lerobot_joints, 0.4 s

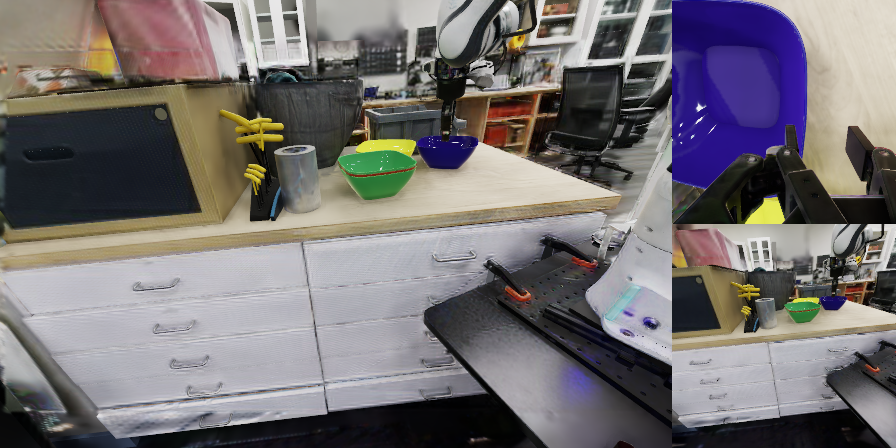R joints -2 1 -4 -131 -17 142 -36, 555 -86 131, 17 -20 -96, -63 73 -27, 40. Camera -96 573 308, 82 -33 -47, -42 -91 -8
{"j1.pos": -2.2, "j2.pos": 1.0, "j3.pos": -3.6, "j4.pos": -131.4, "j5.pos": -17.0, "j6.pos": 142.0, "j7.pos": -35.5, "grip.pos": 45}

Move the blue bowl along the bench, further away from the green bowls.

{"j1.pos": -2.6, "j2.pos": 1.5, "j3.pos": -3.7, "j4.pos": -130.5, "j5.pos": -17.9, "j6.pos": 142.7, "j7.pos": -35.7, "grip.pos": 45}
